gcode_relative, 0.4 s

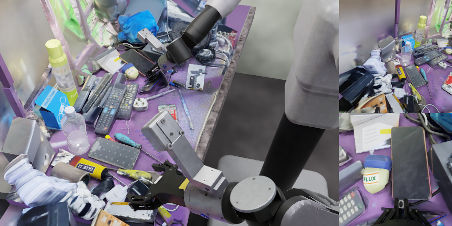R 552 -189 13, 52 -33 -79, -53 -85 0, 9. L 357 428 289, 74 -31 -59, -38 -92 1, 70. Camera 233 707 818, 17 -65 -74, -97 -25 -1

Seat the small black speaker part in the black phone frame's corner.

T1 G91 G1 X5.0 Y7.8 Z0.1 A0.0 B0.0 C0.0 S7.3
